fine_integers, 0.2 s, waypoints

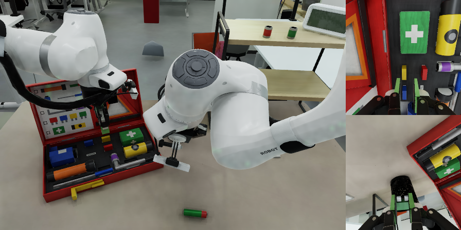R 420 -14 124, 51 4 -86, 15 98 14, 25. L 491 216 82, -1 -1 -100, -93 -37 2, 20. Camera -83 26 582, 79 -4 -61, -2 -100 3
42039,-1357,12444,2518,25932,1322,2521,49101,21556,8190,25828,-17553,-81,2016

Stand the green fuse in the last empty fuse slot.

41761,764,13151,1349,25657,1417,16,48470,20143,10996,25041,-17001,-886,2453
